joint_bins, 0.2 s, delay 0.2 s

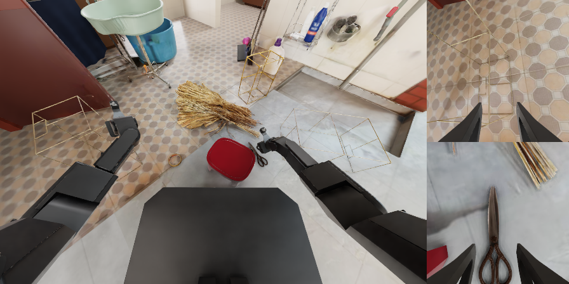R joints -19 23 27 -54 -23 16 40, 573 -270 100, 39 16 -91, 42 -91 2, 45. L joints 17 -35 -25 83 4 51 -71, 559 474 310, 37 67 -65, 58 -71 -40, 39. Torso joints 320. Base. Camera 218 26 773, 50 1 -87, 0 -100 -1

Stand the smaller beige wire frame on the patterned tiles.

128 128 128 129 128 128 128 117 128 128 128 126 128 128 128 102 128 128 128 128
